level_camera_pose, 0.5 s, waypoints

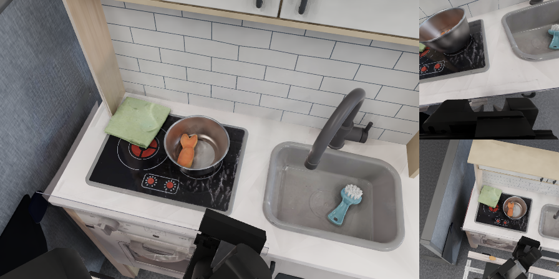R -1 638 158, 10 69 71, 93 18 -31, 23. Camera 648, 0 83 55, 100 0 0
R500659289510569571593518469023

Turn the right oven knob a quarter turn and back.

R499662291509570571594518471023
